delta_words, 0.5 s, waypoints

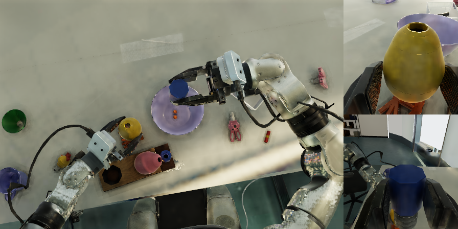R 10 554 164, -98 -1 -21, -21 -3 98, 33. L -98 758 132, 66 25 71, 73 -1 -68, 54. Camera 822, 0 98 22, 100 0 0

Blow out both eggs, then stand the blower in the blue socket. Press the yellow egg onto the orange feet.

R right 0 tipaway 0 close 33 L down 5 near 1 tipaway 0 close 41
